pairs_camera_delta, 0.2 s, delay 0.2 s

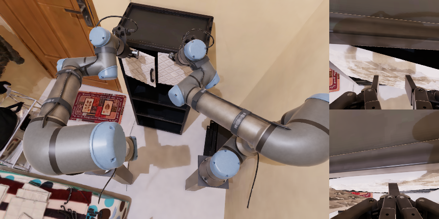R 68 -254 980, -15 -11 98, 92 35 18, 0. L -170 -286 993, 26 -4 97, 96 13 -25, 39. Camera 1570, 2 -46 -89

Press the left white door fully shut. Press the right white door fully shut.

R: position x=+0 y=-7 z=+4 rotation rx=+1.1 ry=+1.6 rz=-0.2 grip=+1 | L: position x=+12 y=-20 z=+10 rotation rx=+0.9 ry=-1.0 rz=+0.5 grip=+1
